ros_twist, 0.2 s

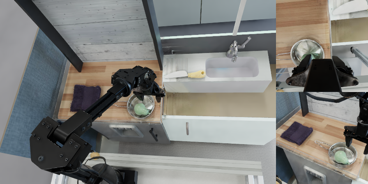R 256 -123 57, -2 0 -100, -9 -100 0, 48. Camera -4 -249 703, 39 23 -89, 9 -97 -22

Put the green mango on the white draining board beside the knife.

twist: {linear: {x: -0.046, y: 0.075, z: 0.007}, angular: {x: 0.00, y: 0.03, z: 0.69}}
gripper: {position: 0.048}
